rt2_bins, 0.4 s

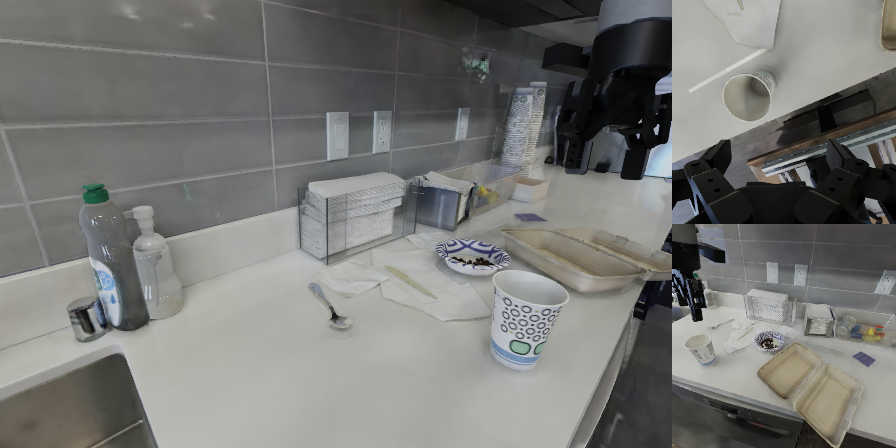R 327 -10 262, -10 18 -98, -42 -90 -12, 85. Camera 228 491 341, 73 -59 -35, -63 -78 0

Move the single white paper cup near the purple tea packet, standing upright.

0 123 127 95 168 113 165 0
